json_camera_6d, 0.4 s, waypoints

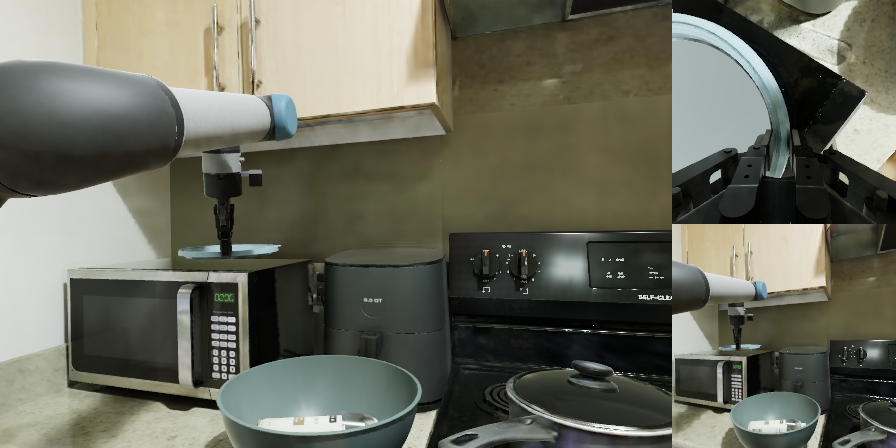R -229 48 926, -1 98 20, 18 20 -96, 15. Camera 368, -2 -100 0
{"arm": {"position": [-0.229, 0.048, 0.926], "rotation": [0.984, -0.031, 0.175, 0.178, 0.200, -0.964], "gripper": 0.015}}

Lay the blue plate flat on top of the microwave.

{"arm": {"position": [-0.244, 0.052, 0.927], "rotation": [0.980, -0.027, 0.198, 0.200, 0.192, -0.961], "gripper": 0.000}}
